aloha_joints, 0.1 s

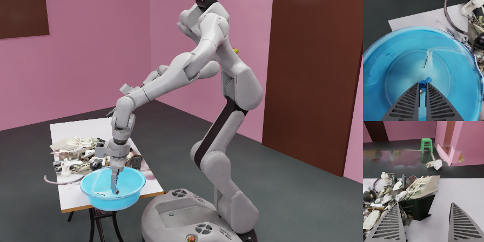R joints -89 0 -1 -137 -1 -45 0, 450 -226 174, 79 0 -61, 0 -100 0, 119. L joints -8 50 85 -62 -68 51 -23, 538 308 65, 11 -26 -96, -39 -90 20, 14. Base. Camera 766 1805 903, -32 -88 -34, -94 34 0
[-0.147, 0.873, 1.484, -1.081, -1.190, 0.889, -0.403, 0.12, -1.554, 0.003, -0.012, -2.387, -0.010, -0.794, -0.005, 0.99, 0.000, 0.000, 0.000]

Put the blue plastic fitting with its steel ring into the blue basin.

[-0.144, 0.865, 1.489, -1.066, -1.181, 0.876, -0.406, 0.00, -1.554, 0.003, -0.012, -2.387, -0.010, -0.794, -0.005, 0.99, 0.000, 0.000, -0.001]
